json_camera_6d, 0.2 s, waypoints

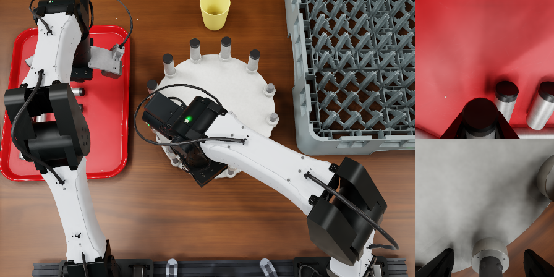R -17 55 820, 0 31 95, 61 76 -24, 56. L -310 -153 947, -24 32 92, 5 95 -31, 22. Camera 915, 0 -30 -95
{"right": {"position": [-0.017, 0.055, 0.820], "rotation": [0.796, -0.575, 0.190, 0.606, 0.757, -0.245], "gripper": 0.056}, "left": {"position": [-0.310, -0.153, 0.947], "rotation": [0.969, 0.025, 0.244, 0.054, 0.948, -0.314], "gripper": 0.022}}

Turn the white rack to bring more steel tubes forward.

{"right": {"position": [-0.015, 0.053, 0.821], "rotation": [0.796, -0.578, 0.179, 0.605, 0.757, -0.247], "gripper": 0.056}, "left": {"position": [-0.328, -0.171, 0.961], "rotation": [0.952, 0.069, 0.300, 0.031, 0.948, -0.318], "gripper": 0.010}}
